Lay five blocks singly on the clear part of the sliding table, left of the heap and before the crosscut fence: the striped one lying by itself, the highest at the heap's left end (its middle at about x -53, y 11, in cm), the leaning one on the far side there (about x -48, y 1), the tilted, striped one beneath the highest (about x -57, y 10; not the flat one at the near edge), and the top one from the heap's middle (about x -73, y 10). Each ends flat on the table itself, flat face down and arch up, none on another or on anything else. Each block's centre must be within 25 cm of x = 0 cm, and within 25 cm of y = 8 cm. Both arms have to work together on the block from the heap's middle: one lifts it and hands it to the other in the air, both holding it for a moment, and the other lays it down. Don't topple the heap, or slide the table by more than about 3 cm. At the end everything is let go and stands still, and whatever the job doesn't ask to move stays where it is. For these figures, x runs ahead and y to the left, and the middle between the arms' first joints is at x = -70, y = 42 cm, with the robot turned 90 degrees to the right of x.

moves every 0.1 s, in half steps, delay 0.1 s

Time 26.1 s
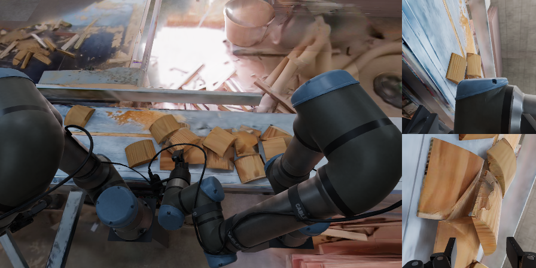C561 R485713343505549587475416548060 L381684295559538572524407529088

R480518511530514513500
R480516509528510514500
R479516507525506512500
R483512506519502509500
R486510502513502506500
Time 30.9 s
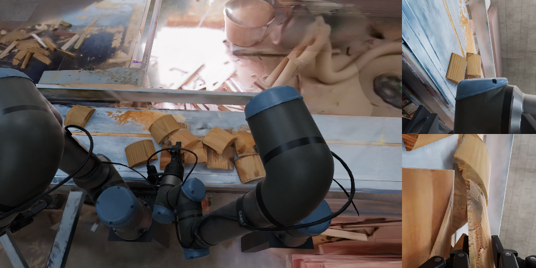C561 R481718359508529595490405529027 L381684295559538572524407529088

R500494502500500500474
R497484504
R495474503
R493466503
R495466503
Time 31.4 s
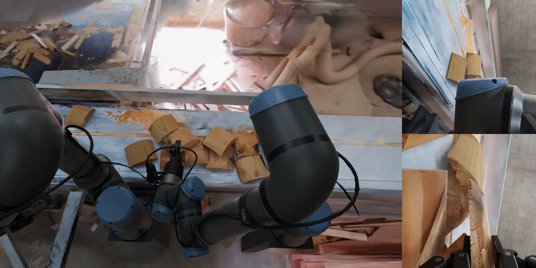C561 R480715359508529595490405529026 L381684295559538572524407529088

R495466505
R495466505
R493466503
R495466503
R495466503
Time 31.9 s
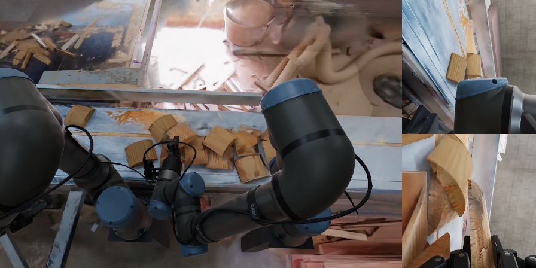C561 R479707360508529595490405529026 L381684295559538572524407529088

R495466505
R493466503
R495466503
R495466503
R495466505
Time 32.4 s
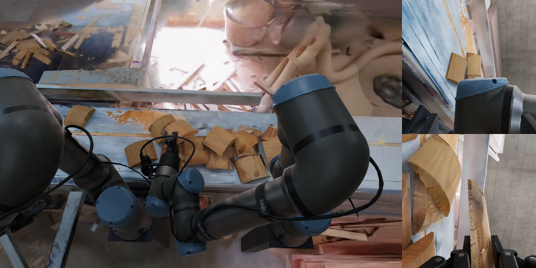C561 R478700361508529595490405529026 L381684295559538572524407529088

R495478503
R498488502
hold
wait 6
R504494503502500500490
R512474512510496501490
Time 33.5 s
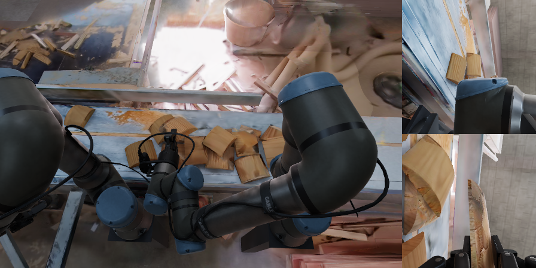C561 R477697362508529596490405529026 L381684295559538572524407529088

R521448521519490505490
R530426531529482506490
R532412531535474509490
R529408524537466511490
R522414513532458513490
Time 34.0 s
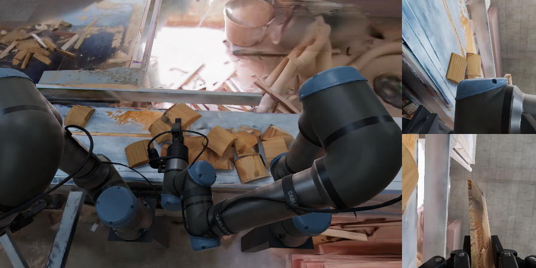C561 R483680368492507599493400506026 L381684295559538572524407529088

R514432500527450512490
R512454488519444511490
R508478475509442509490
R509500465501444506490
R510518459494450501490
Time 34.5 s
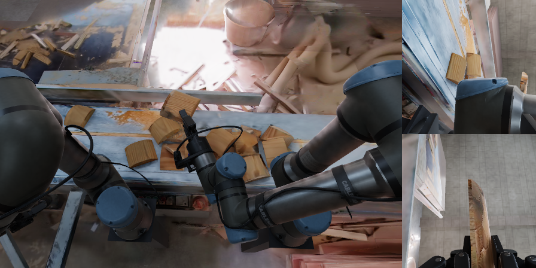C561 R486670365451492587502400492026 L381684295559538572524407529088

R514530460490456499490
R513530466490466499490
R509524477494480499490
R505512491496492499490
R502506498
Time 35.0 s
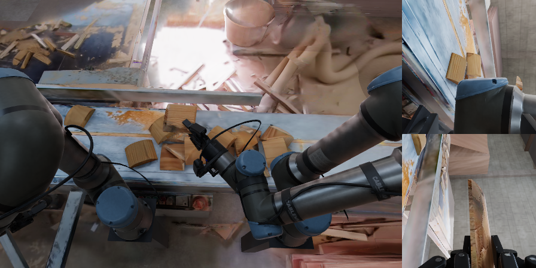C561 R488675358432497573503400498026 L381684295559538572524407529088

R502502500
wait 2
L499498504
L499498520502506498500
L501496547504512499500
L505496574507520497500
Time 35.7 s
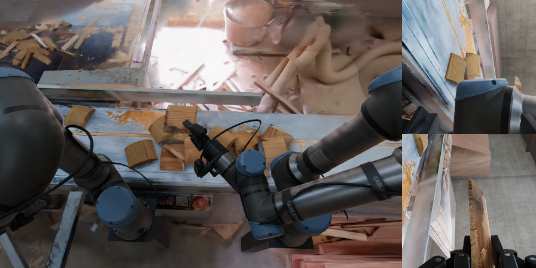C561 R488676358432497573503400499026 L381684299562536570525407527088

L512494595509524495500
L524492613511528494500
L538490627513532492500
L555490637514536490500
L574488642512538488500
